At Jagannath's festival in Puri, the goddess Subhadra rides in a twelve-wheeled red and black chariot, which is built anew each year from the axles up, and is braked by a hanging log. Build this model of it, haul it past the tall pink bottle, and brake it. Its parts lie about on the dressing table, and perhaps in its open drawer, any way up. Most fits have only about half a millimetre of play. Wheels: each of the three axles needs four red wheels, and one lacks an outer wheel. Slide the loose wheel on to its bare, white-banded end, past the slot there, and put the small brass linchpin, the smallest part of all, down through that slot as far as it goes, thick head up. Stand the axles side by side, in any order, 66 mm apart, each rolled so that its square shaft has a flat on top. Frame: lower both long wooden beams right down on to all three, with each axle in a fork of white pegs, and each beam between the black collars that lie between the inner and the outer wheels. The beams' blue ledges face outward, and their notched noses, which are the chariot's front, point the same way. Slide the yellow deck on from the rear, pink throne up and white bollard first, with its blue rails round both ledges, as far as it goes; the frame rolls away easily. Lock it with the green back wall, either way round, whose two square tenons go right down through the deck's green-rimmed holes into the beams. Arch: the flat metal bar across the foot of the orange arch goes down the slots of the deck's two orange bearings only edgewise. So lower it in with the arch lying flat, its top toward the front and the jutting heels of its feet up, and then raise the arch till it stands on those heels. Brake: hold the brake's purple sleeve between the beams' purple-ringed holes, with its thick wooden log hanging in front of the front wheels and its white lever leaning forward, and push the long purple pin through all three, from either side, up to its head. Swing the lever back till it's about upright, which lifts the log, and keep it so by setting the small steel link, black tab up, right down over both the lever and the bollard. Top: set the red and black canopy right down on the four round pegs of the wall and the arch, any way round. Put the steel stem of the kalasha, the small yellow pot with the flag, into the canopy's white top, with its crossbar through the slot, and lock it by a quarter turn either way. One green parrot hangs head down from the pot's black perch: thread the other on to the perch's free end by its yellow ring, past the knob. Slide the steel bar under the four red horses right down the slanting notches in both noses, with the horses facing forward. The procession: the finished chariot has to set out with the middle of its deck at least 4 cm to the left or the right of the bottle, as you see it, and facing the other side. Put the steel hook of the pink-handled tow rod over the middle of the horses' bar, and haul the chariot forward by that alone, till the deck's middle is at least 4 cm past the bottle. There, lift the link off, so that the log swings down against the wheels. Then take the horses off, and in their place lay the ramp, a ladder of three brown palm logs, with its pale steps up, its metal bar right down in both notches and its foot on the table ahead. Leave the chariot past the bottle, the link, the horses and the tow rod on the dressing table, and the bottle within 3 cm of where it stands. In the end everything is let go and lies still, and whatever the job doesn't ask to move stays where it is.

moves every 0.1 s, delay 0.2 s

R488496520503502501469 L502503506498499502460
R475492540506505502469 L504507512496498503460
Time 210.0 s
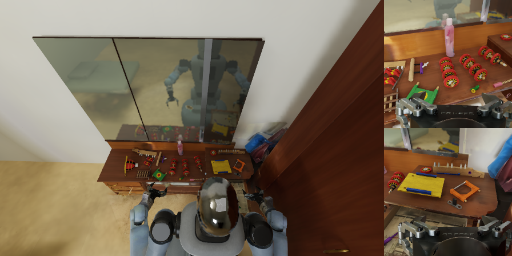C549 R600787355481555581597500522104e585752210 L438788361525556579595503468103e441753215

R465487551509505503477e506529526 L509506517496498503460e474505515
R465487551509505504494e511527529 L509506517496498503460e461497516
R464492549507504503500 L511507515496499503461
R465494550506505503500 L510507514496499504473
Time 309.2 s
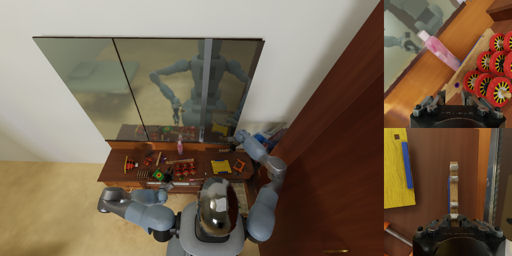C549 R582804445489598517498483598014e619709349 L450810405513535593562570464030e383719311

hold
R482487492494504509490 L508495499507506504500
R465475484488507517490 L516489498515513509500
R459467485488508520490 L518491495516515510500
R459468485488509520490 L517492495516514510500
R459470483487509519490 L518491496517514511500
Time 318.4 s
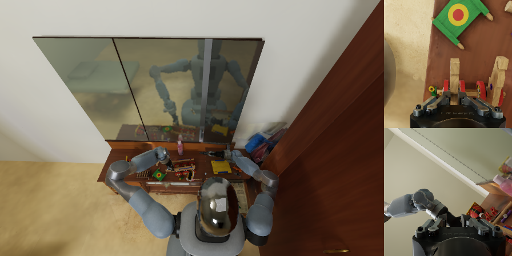C549 R511770418400491503494581558028e617737341 L456813402526597503486501599014e395693335

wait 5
L501502500
L501503500
L502503500
L502503501500501499490
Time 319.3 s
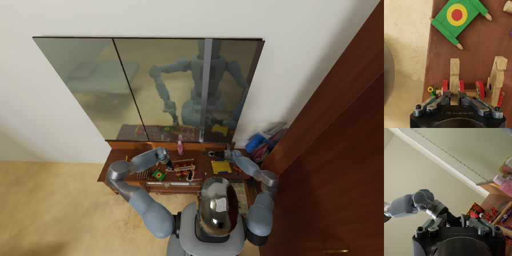C549 R511770418400491503494581558028e617737341 L456814402525597503486500599014e395693335

L502504500
L500506500
L500506500
L500506500
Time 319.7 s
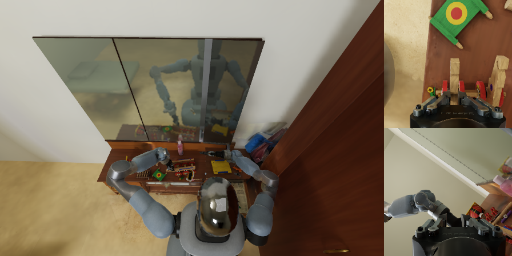C549 R511770418400491503494581558028e617737341 L456816402526597503487500599014e395694336

L500506500
L500506500
L500506500
L501506500
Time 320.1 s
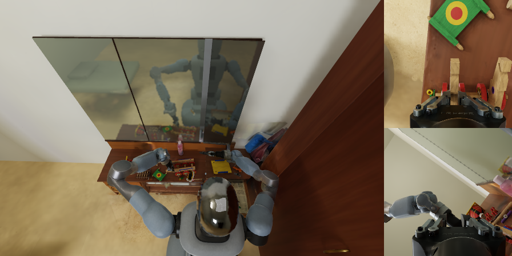C549 R511770418400491503494581558028e617737341 L456818402526597503487500599014e396695337

L501506499
L501506499
L500506500
L501506500
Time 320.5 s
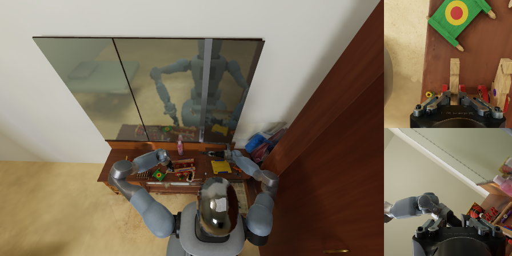C549 R511770418400491503494581558028e617737341 L456821402526597503487500599014e396696337

L501503499
L499502499
L498502499
L498502499
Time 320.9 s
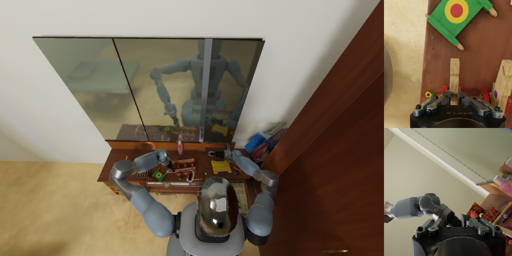C549 R511770418400491503494581558028e617737341 L457822402527596503487500599014e397696338

L498502499
L498502499
L498502499
L500500500
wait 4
L499499500
L500499499
L495499498
L490499498
L487499498
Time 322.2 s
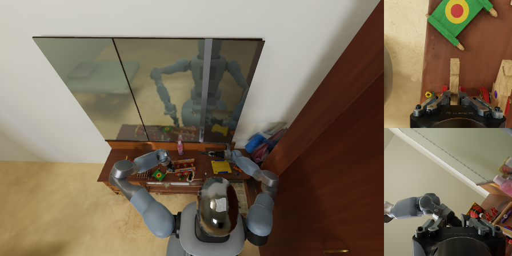C549 R511770418400491503494581558028e617737341 L456822402526596503487500599014e397696338

L487499498
L492499499500500499514
L497499500500500499511
L500499500500501500509
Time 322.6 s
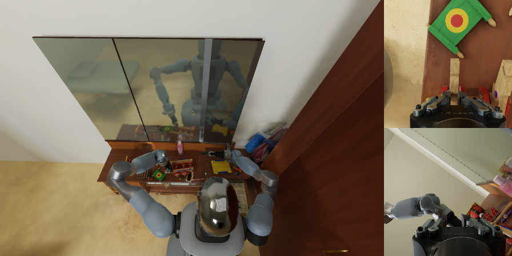C549 R511770418400491503494581558028e617737341 L452822402526596503487500599014e395696336

hold
hold
hold
hold
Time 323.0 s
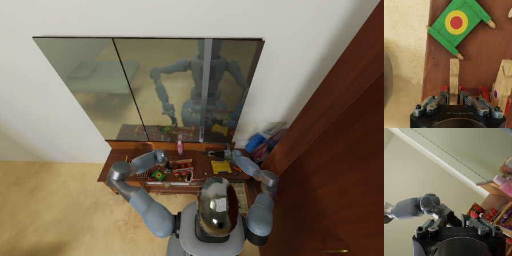C549 R511770418400491503494581558028e617737341 L452822402526596503487500599024e394696335

L497485499
L493470499500499499500
L514466503498494494500
L536471504494489490500
L552478504492487487500
L555483505493486486500
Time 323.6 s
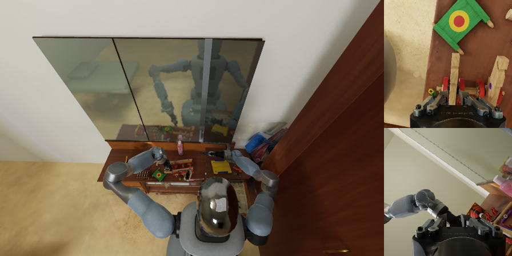C549 R511770418400491503494581558028e617737341 L454811402532595502481504598024e393693333

L555487505492485486500e505517508
L556487504491485486500
L556487505491485485500
L555489504490484485500
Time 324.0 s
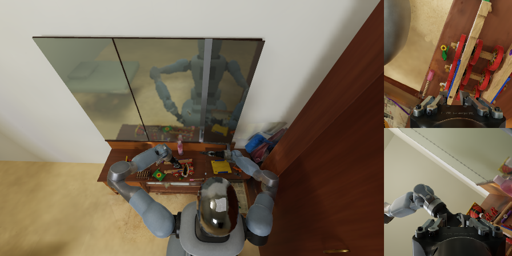C549 R511770418400491503494581558028e617737341 L477804404550586500463521591024e395697336

L551492503489484485500
L548495501489485484500
L542498501488485484500
L540501501487485484500
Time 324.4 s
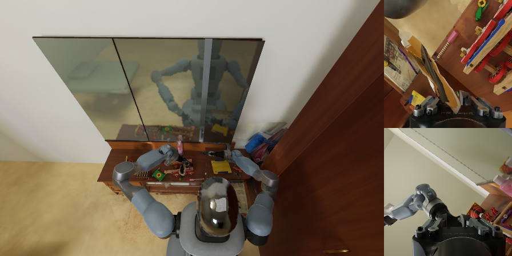C549 R511770418400491503494581558028e617737341 L499799406568573503451543576024e398705339

L535503501486486484500
L531506500486486484500
L526509500486486484500
L525511498485487484500
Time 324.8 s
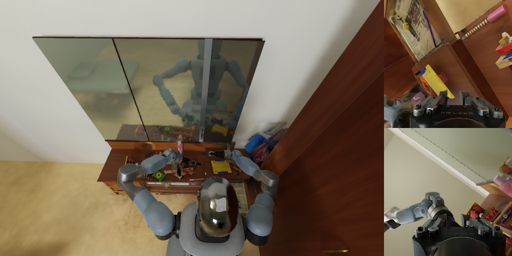C549 R511770418400491503494581558028e617737341 L515798407583555507451567555024e400714341

L522512498485488484500
L520512499485488483500
L519513499485487484500
L519514498485487484500
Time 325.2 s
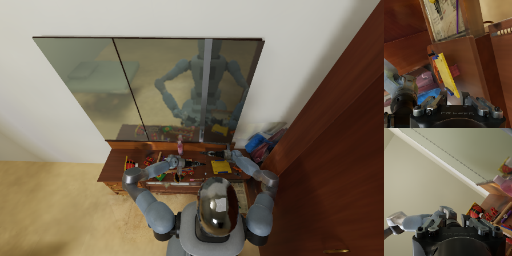C549 R511770418400491503494581558028e617737341 L525801408592536514462587531024e403725340

L516511497488490486500
L512511498490492490500
L508507500493494492500
L508504499494495493500
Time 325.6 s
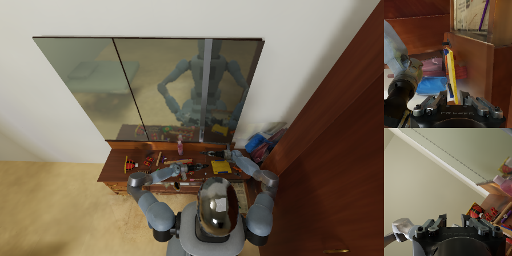C549 R511770418400491503494581558028e617737341 L532805407595519525478597508024e407736339

L504504500496496496500
L503502500498498498500
hold
hold
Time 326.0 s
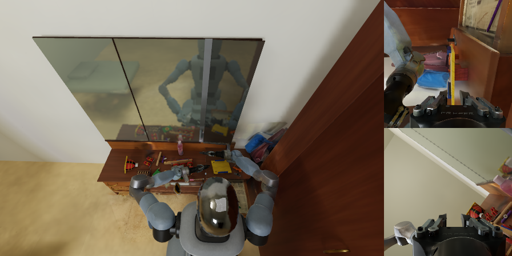C549 R511770418400491503494581558028e617737341 L534807407595514529486599501024e409741338

hold
hold
L508501502499500499500
L515502503498500499500
L519503503
